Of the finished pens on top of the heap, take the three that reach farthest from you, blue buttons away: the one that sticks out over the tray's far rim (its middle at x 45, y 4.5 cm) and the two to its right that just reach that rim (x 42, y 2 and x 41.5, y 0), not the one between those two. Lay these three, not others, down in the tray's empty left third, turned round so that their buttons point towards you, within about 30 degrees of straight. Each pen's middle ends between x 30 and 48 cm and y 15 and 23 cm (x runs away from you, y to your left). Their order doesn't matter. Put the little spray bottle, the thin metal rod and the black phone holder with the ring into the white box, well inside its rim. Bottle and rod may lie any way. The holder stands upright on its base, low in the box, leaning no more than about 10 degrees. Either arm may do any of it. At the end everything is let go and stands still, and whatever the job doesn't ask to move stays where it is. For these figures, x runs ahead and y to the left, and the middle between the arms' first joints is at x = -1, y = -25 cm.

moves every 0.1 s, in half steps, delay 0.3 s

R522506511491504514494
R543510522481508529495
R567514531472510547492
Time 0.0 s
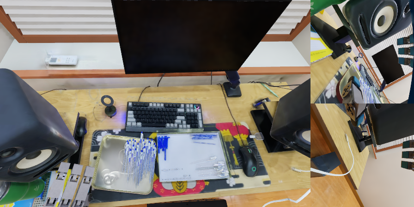C560 R682651255496562579418543462141e715637176 L442651253495537593499407537145e453651177

R586520540467514563491e544464462
R590520544469518567490e541464468
R588516548471518569492
R590514558475520569489
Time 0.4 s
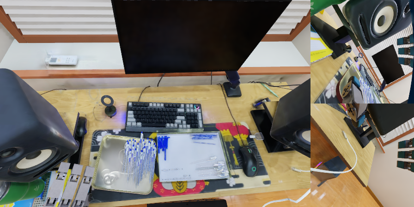C560 R693654261481571568408510463126e721633172 L442651253495537593499407537145e453651177

R591516564477524567492
R589510574481524569490
R585502580487526569492
R577486579491526574489e506506540
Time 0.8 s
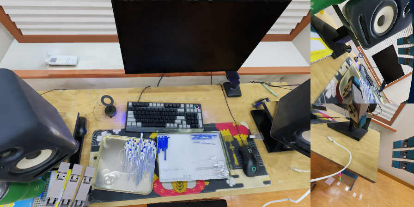C560 R713660272452567557413454481107e730626170 L442651253495537593499407537145e453651177

R567472577497524574493e504506548
R557452567505522572491
R543440558507520572492
R534438538505518574500
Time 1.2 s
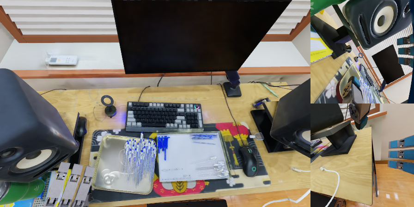C560 R730660288432541561450413503090e733624177 L442651253495537593499407537145e453651177

R527434521503518576500
R508446492493514574500
R489456471485510573500
R464476452475506573500
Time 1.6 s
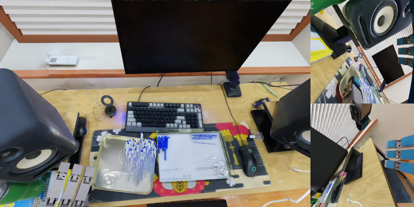C560 R738650298431499572507400505079e736623187 L442651253495537593499407537145e453651177

R443492439471500571500
R423506439467496567500e489514518
R405518438463496566500e479524517
R390526447461498562500
